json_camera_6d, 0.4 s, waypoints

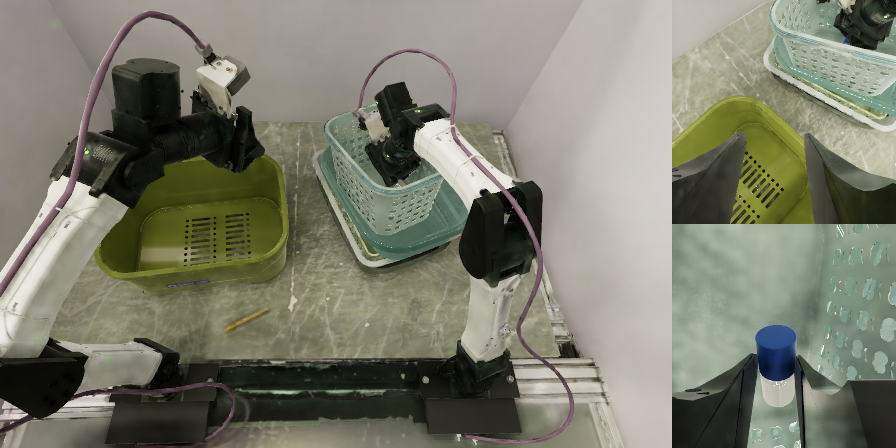R 135 -108 896, -10 14 98, 82 -55 16, 27. L -148 -141 644, 55 -38 75, 79 54 -30, 45. Camera 853, 4 -51 -86
{"right": {"position": [0.135, -0.108, 0.896], "rotation": [-0.569, -0.820, 0.057, 0.816, -0.555, 0.164], "gripper": 0.027}, "left": {"position": [-0.148, -0.141, 0.644], "rotation": [0.290, -0.749, -0.596, 0.785, 0.542, -0.299], "gripper": 0.045}}

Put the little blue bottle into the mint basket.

{"right": {"position": [0.133, -0.088, 0.918], "rotation": [-0.584, -0.803, 0.120, 0.810, -0.566, 0.156], "gripper": 0.000}, "left": {"position": [-0.148, -0.141, 0.643], "rotation": [0.287, -0.747, -0.600, 0.787, 0.541, -0.298], "gripper": 0.044}}
